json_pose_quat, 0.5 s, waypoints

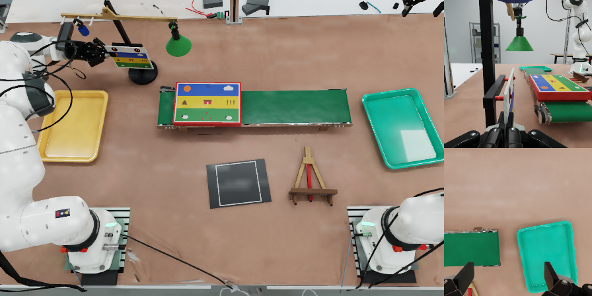R 587 -542 409, -4 0 -100, -4 -100 0, 88. L 667 492 175, -6 -99 -10, -100 6 1, 4. Camera -39 29 1042, 32 3 -95, -1 -100 -3
{"right": {"position": [0.587, -0.542, 0.409], "rotation": [0.001, -1.000, 0.022, 0.021], "gripper": 0.088}, "left": {"position": [0.667, 0.492, 0.175], "rotation": [0.491, 0.512, -0.537, 0.456], "gripper": 0.004}}

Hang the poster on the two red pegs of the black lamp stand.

{"left": {"position": [0.674, 0.492, 0.170], "rotation": [0.494, 0.505, -0.541, 0.456], "gripper": 0.000}}
